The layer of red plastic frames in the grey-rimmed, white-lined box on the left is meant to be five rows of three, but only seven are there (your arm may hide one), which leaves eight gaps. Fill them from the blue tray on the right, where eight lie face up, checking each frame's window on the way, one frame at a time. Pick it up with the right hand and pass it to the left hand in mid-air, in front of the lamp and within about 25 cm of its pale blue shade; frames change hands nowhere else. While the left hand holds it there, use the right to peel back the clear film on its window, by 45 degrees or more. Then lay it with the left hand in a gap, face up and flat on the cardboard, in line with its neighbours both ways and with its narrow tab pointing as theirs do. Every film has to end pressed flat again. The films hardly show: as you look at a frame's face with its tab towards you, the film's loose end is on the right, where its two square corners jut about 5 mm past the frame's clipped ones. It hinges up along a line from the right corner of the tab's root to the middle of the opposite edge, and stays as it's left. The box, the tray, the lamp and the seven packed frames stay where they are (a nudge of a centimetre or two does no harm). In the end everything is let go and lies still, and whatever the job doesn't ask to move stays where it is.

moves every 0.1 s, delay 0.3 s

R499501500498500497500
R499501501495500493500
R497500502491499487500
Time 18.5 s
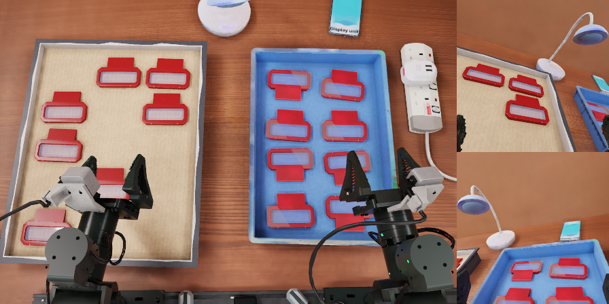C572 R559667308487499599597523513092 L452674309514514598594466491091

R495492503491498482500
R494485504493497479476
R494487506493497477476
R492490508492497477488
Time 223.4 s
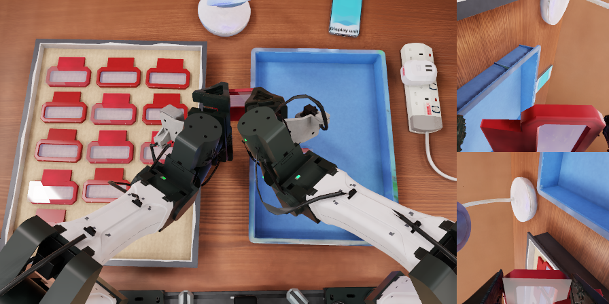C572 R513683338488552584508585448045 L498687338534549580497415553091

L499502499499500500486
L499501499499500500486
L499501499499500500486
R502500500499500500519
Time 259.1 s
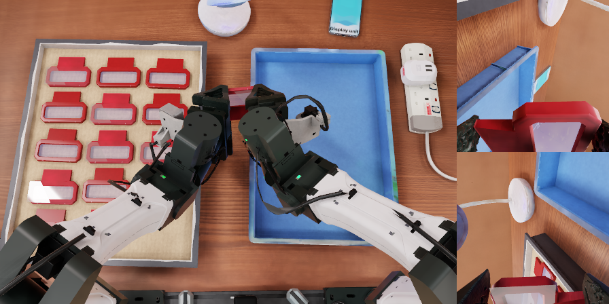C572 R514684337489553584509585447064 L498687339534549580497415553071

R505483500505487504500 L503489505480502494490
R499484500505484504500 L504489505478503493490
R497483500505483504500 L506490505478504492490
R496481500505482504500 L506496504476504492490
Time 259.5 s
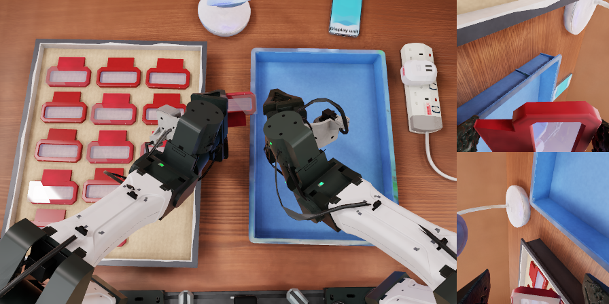C572 R521684335486554583511584447064 L495690337531564570501426567071

R496479499506482504500 L506504503474504493490
R495477498506482504500 L506507502473504494490
R495477497507482504500 L506505503473504494490
R495478497507482504500 L505504503474504494490
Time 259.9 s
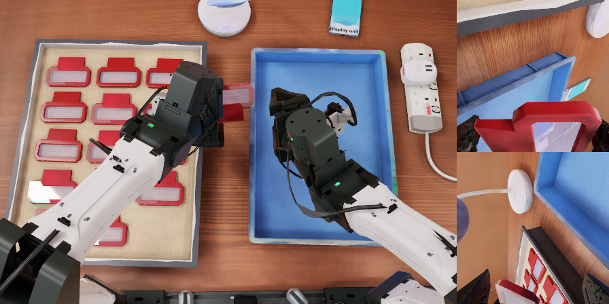C572 R521682336473552581517585451064 L494687338534579552501445583071

R495479497507481504500 L505504504475504494490
R492481498507481504500 L505504503475505494490
R489482498507481505500 L506505503474505494490
R486485499507482505500 L506505502475505494490
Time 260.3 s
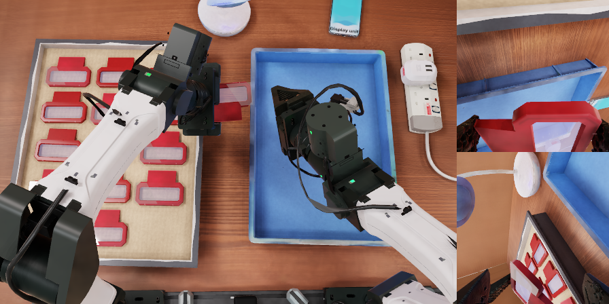C572 R521680336460550577522587456064 L493687338536590525502472596071

R486489500506483504500 L506506502478504494490
R488493500504487503500 L506506502483503494490
R492492501504490502500 L508507500487503495490
R494488503505493503500 L509507498488504496490
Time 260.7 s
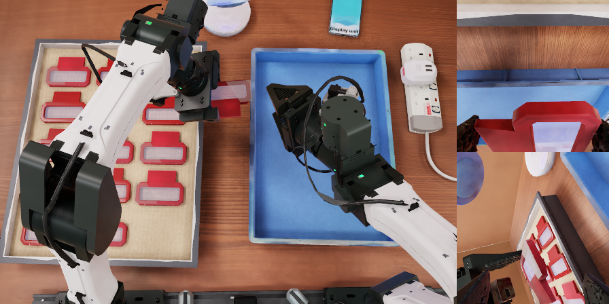C572 R518677336447545572526590464064 L493687338538592499504500600071

R497487505505495503500 L510508496490504497490
R499487505504497503500 L511509496493503497490
R500487505503498502500 L509509495495502498490
R501487505503498502500 L507508495495501499490
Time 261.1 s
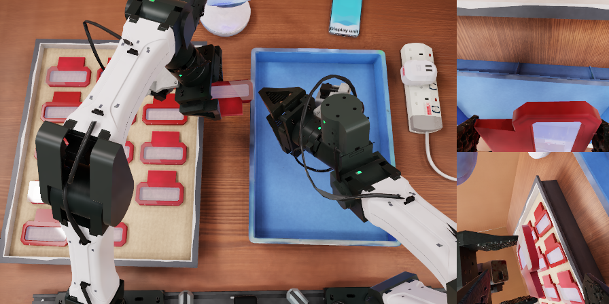C572 R515679335440544567529590467064 L495686339540590486508512599071

R501487506504499502500 L507509495495501499490
R500487505504499502500 L506509496495501499490
R498488504503499502500 L506509496495501499490
R499491503 L506509496495501499490
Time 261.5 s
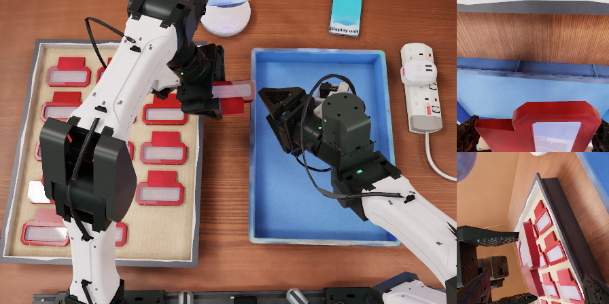C572 R516679335439544566529590467064 L495686338541590485509512599071

R500494502 L505508496495501499490
R500497501 L503505497497500499490
R500498501 L501501499
R500498501
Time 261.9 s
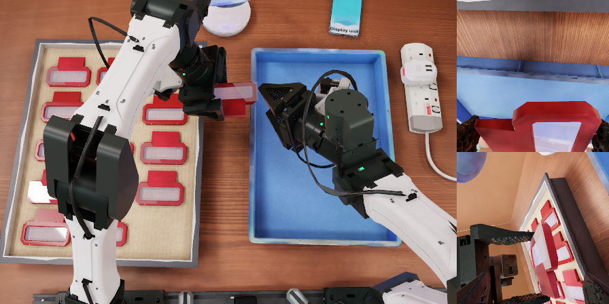C572 R515676336438541566528591469064 L496688338541590482510515598071

hold
hold
hold
R501499500500500500506 L503500498500501500490
